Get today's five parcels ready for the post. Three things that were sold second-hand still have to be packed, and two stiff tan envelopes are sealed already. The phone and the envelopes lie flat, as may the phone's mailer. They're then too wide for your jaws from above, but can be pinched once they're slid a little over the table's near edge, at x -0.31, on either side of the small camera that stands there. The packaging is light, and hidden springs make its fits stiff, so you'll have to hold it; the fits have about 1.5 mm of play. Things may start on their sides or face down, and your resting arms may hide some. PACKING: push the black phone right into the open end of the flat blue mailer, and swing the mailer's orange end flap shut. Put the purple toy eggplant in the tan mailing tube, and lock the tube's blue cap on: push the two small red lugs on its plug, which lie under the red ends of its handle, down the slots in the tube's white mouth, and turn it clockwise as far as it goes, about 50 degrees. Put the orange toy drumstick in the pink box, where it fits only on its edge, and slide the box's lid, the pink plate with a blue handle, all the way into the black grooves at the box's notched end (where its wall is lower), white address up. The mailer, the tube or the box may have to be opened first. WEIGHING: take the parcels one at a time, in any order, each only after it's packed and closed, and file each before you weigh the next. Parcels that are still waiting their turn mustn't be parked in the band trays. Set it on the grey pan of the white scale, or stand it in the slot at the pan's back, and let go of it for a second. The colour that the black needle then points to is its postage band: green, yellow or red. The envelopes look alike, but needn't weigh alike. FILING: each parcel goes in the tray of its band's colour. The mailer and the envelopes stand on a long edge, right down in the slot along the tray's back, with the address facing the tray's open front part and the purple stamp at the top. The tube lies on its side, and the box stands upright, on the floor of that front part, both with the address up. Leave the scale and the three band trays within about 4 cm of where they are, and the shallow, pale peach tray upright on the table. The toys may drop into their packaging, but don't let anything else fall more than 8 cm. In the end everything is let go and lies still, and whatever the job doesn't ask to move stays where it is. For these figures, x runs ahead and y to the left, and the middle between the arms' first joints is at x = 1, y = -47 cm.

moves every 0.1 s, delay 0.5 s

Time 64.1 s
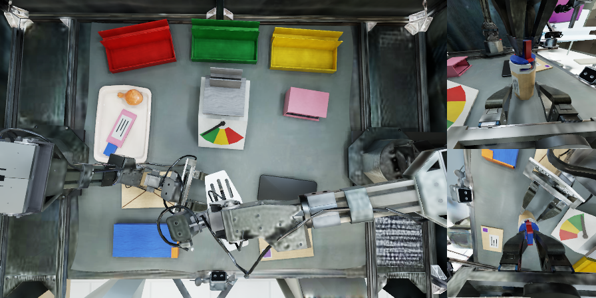C586 R504649231495600498471501596012 L503666231596513474474499404057

R503502493500497499490 L501497500
R503501493501489499490 L501497499
R503501493501483499490 L501498500
R503502494501480499490
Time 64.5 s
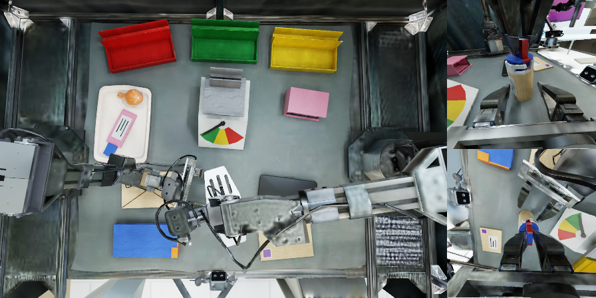C586 R503649233495600498472501596012 L503667231596514474474499403064

R503502495501480498490 L501498500
R502502495501480498490 L501498501
R502502495501480498490
R502500495501480499490
R501500496501480499490
R501501495501480499490
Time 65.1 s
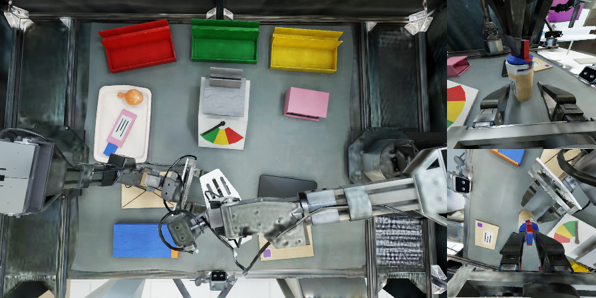C586 R504649232496600498454500589012 L503666231596513474473499404064

R501501495500480499490
R501501496500479499490
R501502495501479499490
R501501495501480499490
